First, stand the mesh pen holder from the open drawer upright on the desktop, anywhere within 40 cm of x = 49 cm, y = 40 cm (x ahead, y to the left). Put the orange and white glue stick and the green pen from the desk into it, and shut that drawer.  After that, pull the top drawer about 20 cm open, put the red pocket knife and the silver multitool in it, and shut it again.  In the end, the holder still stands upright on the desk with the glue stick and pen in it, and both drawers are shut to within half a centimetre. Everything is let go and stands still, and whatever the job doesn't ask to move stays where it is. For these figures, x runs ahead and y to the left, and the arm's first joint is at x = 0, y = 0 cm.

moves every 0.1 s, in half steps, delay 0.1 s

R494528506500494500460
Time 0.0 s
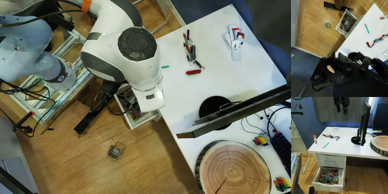C578 R508663276509599489550505587088e394568326

R485556513502486499460
R485562513502484499460
R483574518502482499467
R482580521504478499476
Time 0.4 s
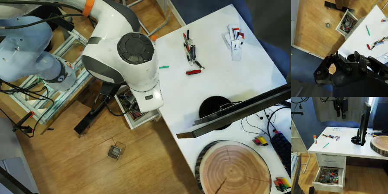C578 R506671277508599490545506589058e394568326

R478586524504476499485
R483568520505482496494
R483570520505482496500
R483572520505480496500
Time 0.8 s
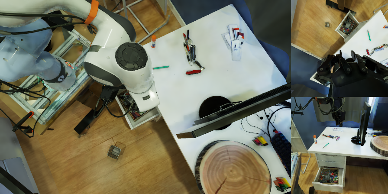C578 R503682280509599491536505593042e396568324

R480582523505476496500
R483566520506480498500
R483570520506480498500
R483572520505480496500
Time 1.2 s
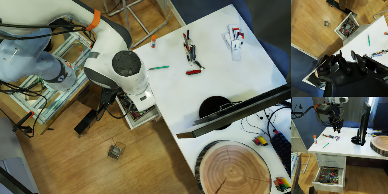C578 R500692282510599494527504596042e399568323

R482584523505478496500
R485568518503482497500
R485570518504482499500
R485574520504480499500
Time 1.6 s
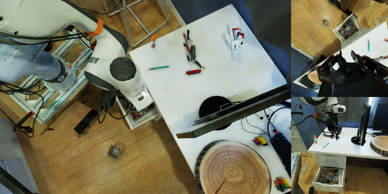C578 R497705285510599496517502598042e404568319

R482584523503478497500
R485568518503482497500
R485572518504482499500
R484574516504480499500
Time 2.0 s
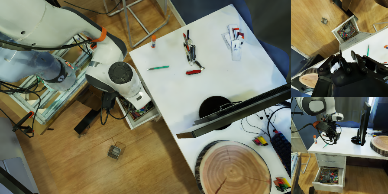C578 R495715288511599498509501600042e410569316

R483584518504478499500
R485568513504482499500
R486574515504482499500
R486578515503480497500
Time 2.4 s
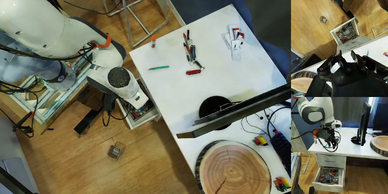C578 R492726290510599501499499600042e419572311

R483586520503478497500
R486570515502482499500
R485576511502482499500
R486578509501480497500
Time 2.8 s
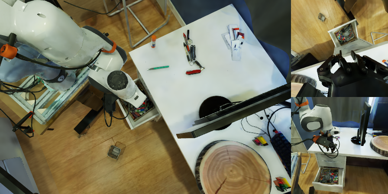C578 R489738294510599503489498599042e430577305

R487588511503478497500
R490572508504482499500
R492578509504482499500
R499582509503478497500
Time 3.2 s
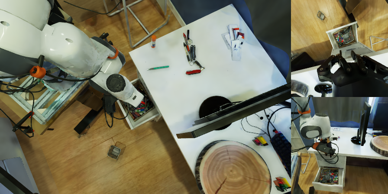C578 R485748296510599505481497598042e439584300

R499592511503476497500
R500576506501480497500
R501582502502480499500
R503588501501478497500
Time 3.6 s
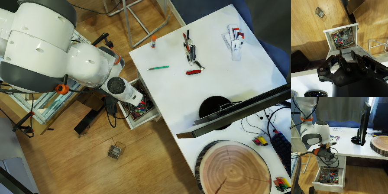C578 R484759298509599508472495596042e448593293

R503596503501476497500
R503580501501480497500
R505586503501480497500
R509590501501478497500
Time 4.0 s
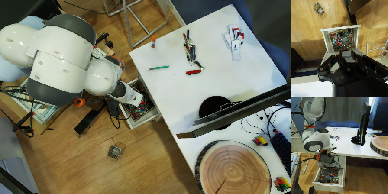C578 R483772300508599510462494592042e456606287

R511598501501474497500
R510580499501478497500
R512584498499478498500
R515584499499478496500
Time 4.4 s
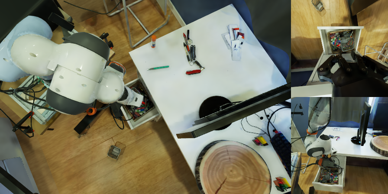C578 R483783301507599513453492588042e461618284

R516582499499478496500
R516576499499480496500
R513558496499484498500
R513548494499486498500
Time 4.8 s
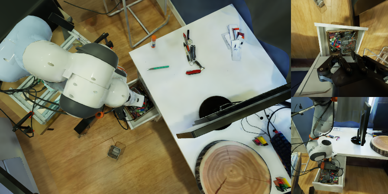C578 R484794301506599514446492584042e464627283

R511540494499488496500
R509534495499488498500
R507530496499490498500
R507528496499490498500
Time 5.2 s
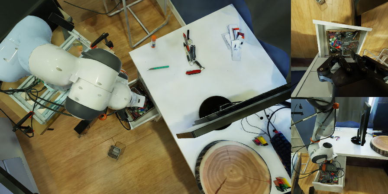C578 R485799301506599515443491582042e465633282

R505526496499490498500
R505524496499490498500
R505524496499490498500
R503516495499492498500
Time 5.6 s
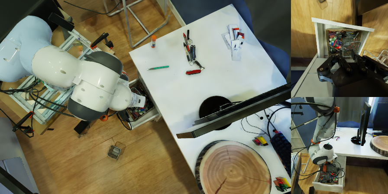C578 R485802302506599515441491581042e466636282

R503512495497492499500
R503506495498494501500
R503504495497494499500
R503502495
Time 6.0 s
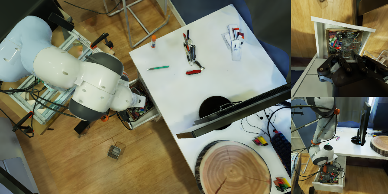C578 R485803302506599515441492580042e466637282

R501502496
R501502496
hold
hold
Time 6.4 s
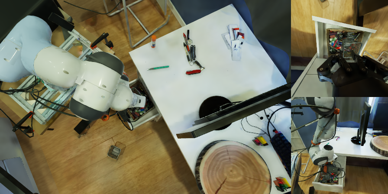C578 R485803301506599514439492579042e467637283

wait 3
R503504495497498505500
R504508492493494511500
R504526492492494513500
R503536495492494515500
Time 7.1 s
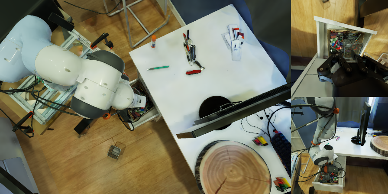C578 R486805300504599512436493576042e468638285

R501540497492498513500
R499540498494502513500
R497530499497506509500
R498526501498508507500
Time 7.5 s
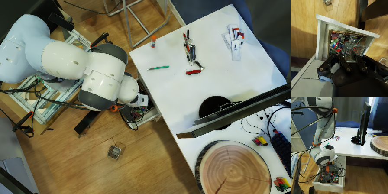C578 R486810300500600509432493573042e471641291

R496522499500510506500
R496522499500510506500
R496522501500510506500
R497522503500510506500
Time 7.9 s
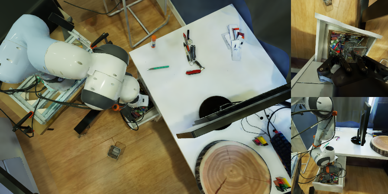C578 R486813299499600508432493573042e471644291

R495520504500510506500
R495514504500510506500
R496508501500510506500
R496504501500510506500
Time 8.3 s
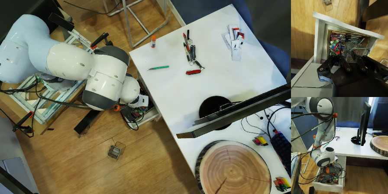C578 R486815300499600509432493573042e471646291

R496502501500510506500
R496500501500510506500
R494500502500510506500
R497500503499508504500
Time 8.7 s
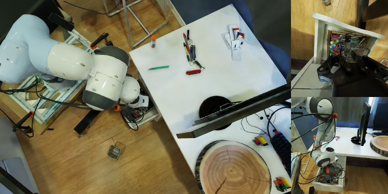C578 R486815299498600508434492575042e471646292

R499498504
R499498504
hold
hold
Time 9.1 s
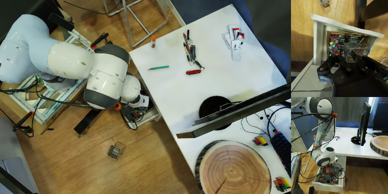C578 R486815300497600508436492576042e472646293

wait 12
R499504503499500498500
R501508504496500495500
R504512505496502493500
R506518506492502490500
R508524510492502488500
R506526511492502490500
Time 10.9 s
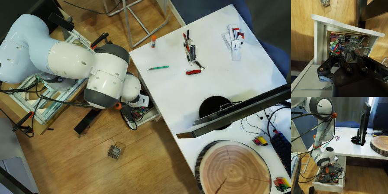C578 R486815300499600507436494577042e472647293

R502524508493502492500
R505520503494502494500
R506516498494502494500
R507514496496500495500
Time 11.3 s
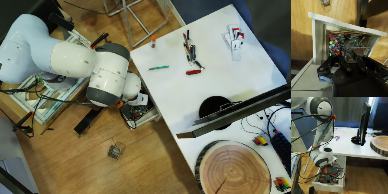C578 R486817302501600506437496577042e473649295

R507514496496500495500
R506514498
R504512501
R504508501
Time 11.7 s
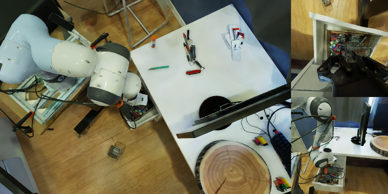C578 R487818301503600504437498578042e473650296

R503504501
hold
hold
hold
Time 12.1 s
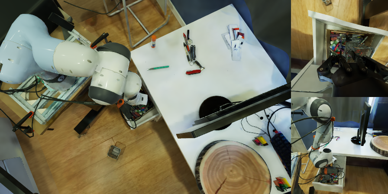C578 R487819301503600504437499577042e473651297

R500498500500500500460
R498498501500500500460
R498498501500500500461
R498498501500500500471
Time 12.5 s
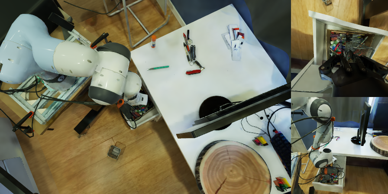C578 R487819301503600504437499578021e473651297

R498498501500500500479
R498498501500500500489
R500498500500500500494
R500498500500500500494
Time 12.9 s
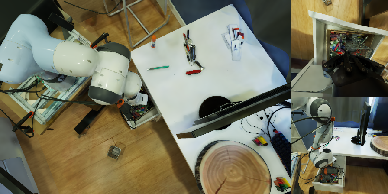C578 R487819301503600504437499578006e473651297

R501466504500500500494
R502434508
R507394502
R508362499503500501495
R510338486507500502495
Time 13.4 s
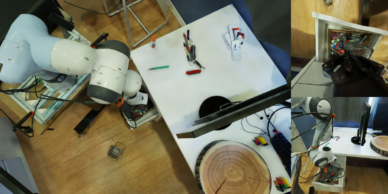C578 R489811301505600503437501578006e472643297

R507324477509500503495
R502318468512498504495
R494362475512498504495
R491362473512498504495
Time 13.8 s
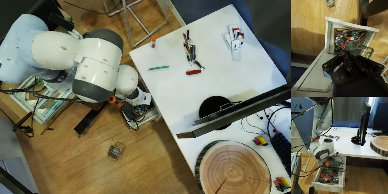C578 R493789296506600505438500579006e467623293

R494360475512496504495
R499346471513494502495
R505330463513492500495
R502322455511492501495
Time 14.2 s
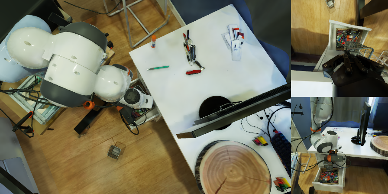C578 R495774292506599510440496580006e457608288

R501320451509492501495
R501322451509490501495
R517330456506490500495
R534340462506490500495
